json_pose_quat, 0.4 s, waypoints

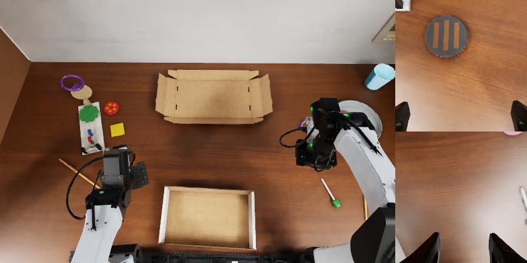R 285 -256 126, -3 -2 -100, -14 -99 2, 42. L 259 291 85, 50 17 -85, 29 -96 -3, 83. Camera 42 55 868, 42 2 -91, 2 -100 -1
{"right": {"position": [0.285, -0.256, 0.126], "rotation": [0.011, 0.997, -0.071, -0.014], "gripper": 0.042}, "left": {"position": [0.259, 0.291, 0.085], "rotation": [0.053, -0.952, -0.136, -0.268], "gripper": 0.083}}

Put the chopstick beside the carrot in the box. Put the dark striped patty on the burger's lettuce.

{"right": {"position": [0.310, -0.330, 0.124], "rotation": [0.003, 0.998, -0.070, -0.003], "gripper": 0.041}, "left": {"position": [0.293, 0.325, 0.059], "rotation": [0.051, -0.928, -0.134, -0.344], "gripper": 0.090}}
